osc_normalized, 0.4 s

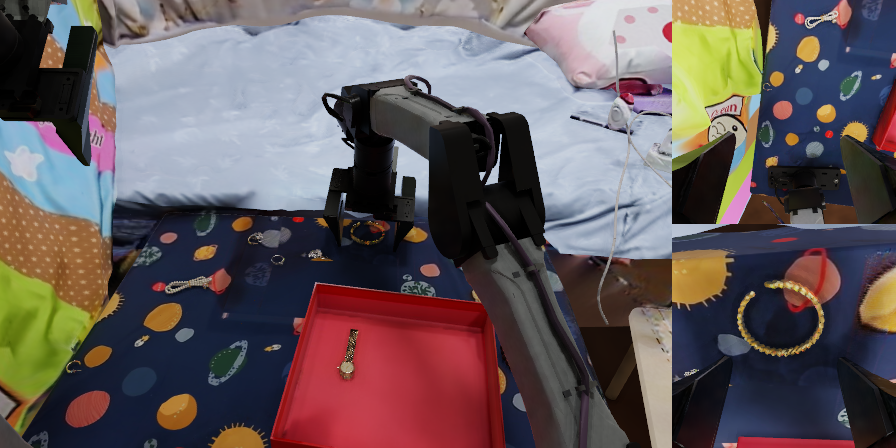R 489 -66 17, 22 -2 -98, -17 -98 -2, 86. L 273 276 312, 50 2 -86, -1 -100 -3, 87. Camera -160 2 549, 79 -2 -61, -2 -100 0

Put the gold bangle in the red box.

[0.133, -0.026, 0.036, -0.058, -0.149, -0.027, -1.00, 0.000, 0.000, 0.000, 0.000, 0.000, 0.000, -1.00]
